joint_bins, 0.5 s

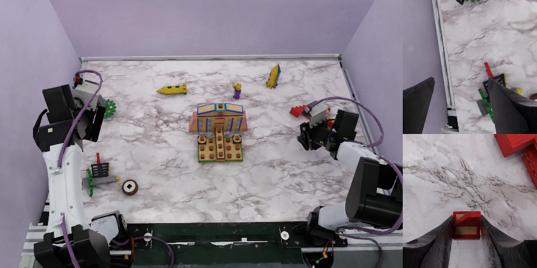R joints -15 82 35 0 -31 -32, 335 -323 47, 70 34 -63, 47 -88 5, 31. L joints 14 62 65 -48 1 30, 278 397 222, 69 17 -71, -11 -93 -34, 65. Camera -166 52 944, 50 -1 -87, -1 -100 0

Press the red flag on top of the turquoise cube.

120 164 92 243 98 162 0 128 128 128 128 128 128 194
